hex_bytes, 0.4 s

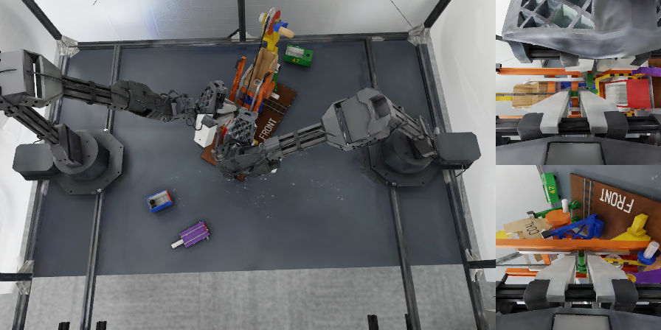R -15 852 397, 25 55 80, -27 83 -49, 9. L -42 829 425, 86 46 21, -30 81 -51, 9. Camera 968, -1 95 30, 100 1 0

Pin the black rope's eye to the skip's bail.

8528087FD8238407E4A7E7BF7F77F780A7E37ECFFF
